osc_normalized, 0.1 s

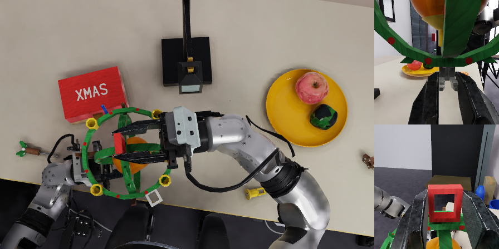R 211 98 312, -32 93 17, 95 32 0, 30. L 209 102 134, 32 -91 28, -94 -33 1, 16. Camera 136 -17 828, 23 5 -97, 19 -98 0

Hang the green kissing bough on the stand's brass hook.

[0.000, 0.000, 0.000, 0.000, 0.000, 0.000, 1.00, 0.000, 0.000, 0.000, 0.000, 0.000, 0.000, 1.00]
